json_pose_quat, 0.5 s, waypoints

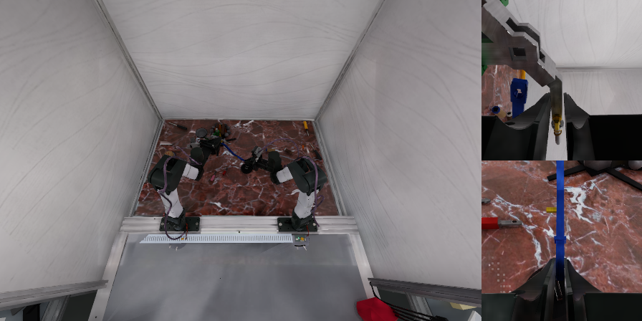R 349 -43 72, 49 85 -19, 87 -49 3, 8. L 433 116 173, 94 -34 3, -1 4 100, 10. Camera -178 4 964, 51 -1 -86, 0 -100 1
{"right": {"position": [0.349, -0.043, 0.072], "rotation": [0.311, -0.663, -0.396, -0.554], "gripper": 0.008}, "left": {"position": [0.433, 0.116, 0.173], "rotation": [0.595, 0.564, 0.409, 0.400], "gripper": 0.010}}

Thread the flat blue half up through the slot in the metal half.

{"right": {"position": [0.356, -0.036, 0.072], "rotation": [0.312, -0.664, -0.395, -0.553], "gripper": 0.000}, "left": {"rotation": [0.595, 0.564, 0.410, 0.400], "gripper": 0.000}}
